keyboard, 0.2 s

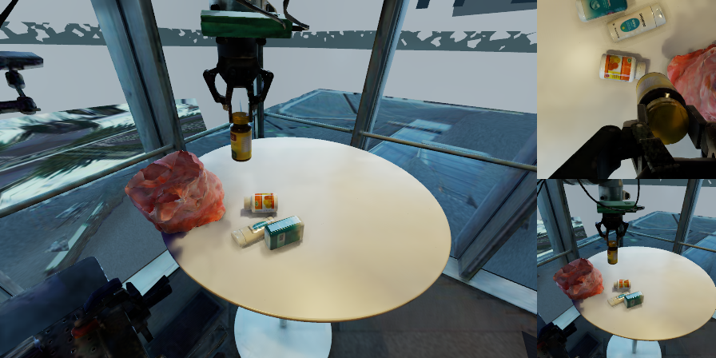R -61 132 467, -3 100 2, -98 -2 -19, 39. Camera 418, 0 53 85, 100 0 0

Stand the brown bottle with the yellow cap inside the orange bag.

> a27 r4 s3 q2 x39
